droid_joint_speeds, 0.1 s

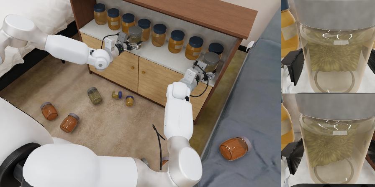R joints -9 46 -32 71 69 2 34, 812 -375 487, 97 -20 -14, -20 -98 1, 80. L joints -22 -67 85 -73 -97 -22 -41, 805 64 482, 98 -13 -15, -13 -99 0, 79. Camera 6 -415 1171, 53 29 -80, 51 -86 3

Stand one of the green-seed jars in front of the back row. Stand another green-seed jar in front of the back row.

[0.00, 0.00, 0.00, 0.00, 0.00, 0.00, 0.00, 0.35, 0.00, 0.00, 0.00, 0.00, 0.00, 0.00, 0.00, 0.34]
